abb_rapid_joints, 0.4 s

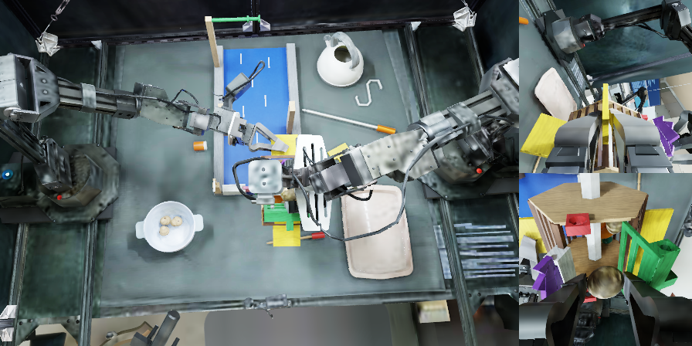R joints 23 7 -15 -16 80 24, -127 -29 282, 13 38 -91, -99 3 -13, 34. L joints 12 4 38 42 -47 -103, -16 -30 220, -31 -95 -8, -28 1 96, 6. Camera -316 27 970, 32 -1 -95, -6 -100 -1
T_ROB_R: MoveAbsJ [22.8,6.7,-15.1,-16.4,79.8,24.2], vmax, fine, tool0;
T_ROB_R: g_MoveTo 33.8;
T_ROB_L: MoveAbsJ [11.8,4.4,38.2,42.4,-47.2,-103.3], vmax, fine, tool0;
T_ROB_L: g_MoveTo 6.0;

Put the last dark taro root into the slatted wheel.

T_ROB_R: MoveAbsJ [22.3,6.5,-13.7,-16.2,79.1,24.4], vmax, fine, tool0;
T_ROB_R: g_MoveTo 48.8;
T_ROB_L: MoveAbsJ [11.8,4.4,38.3,42.1,-47.4,-103.0], vmax, fine, tool0;
T_ROB_L: g_MoveTo 0.0;
